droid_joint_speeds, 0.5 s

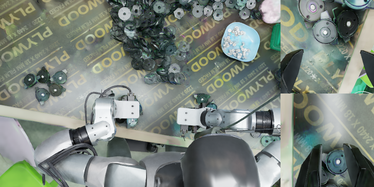R joints -83 -64 93 -44 64 49 1, 147 -76 56, 0 33 -94, 100 -2 -1, 27. L joints -15 68 -30 -54 27 68 -80, 148 172 60, 1 -14 -99, -100 -7 0, 80. Camera 130 207 874, 10 -15 -98, 9 -98 16

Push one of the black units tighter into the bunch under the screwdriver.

[0.02, -0.31, 0.05, 0.00, -0.29, -0.29, 0.35, 0.18, 0.16, 0.05, 0.33, 0.01, -0.17, -0.16, -0.02, 0.02]
